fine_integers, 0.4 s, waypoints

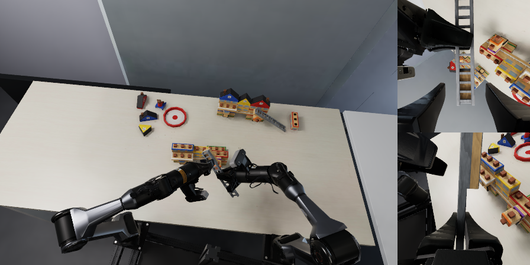R 210 -29 216, 13 83 -55, 85 -38 -37, 9. L 213 36 275, 63 -56 -54, 1 70 -72, 56. Camera -120 43 1056, 51 3 -86, 10 -99 3
20951,-2938,21586,-19874,-10365,-7237,937,21322,3563,27543,-3374,22938,-9733,5641

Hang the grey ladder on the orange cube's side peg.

20949,-2936,21586,-19874,-10366,-7237,0,24047,893,24901,-3552,23024,-9698,5541
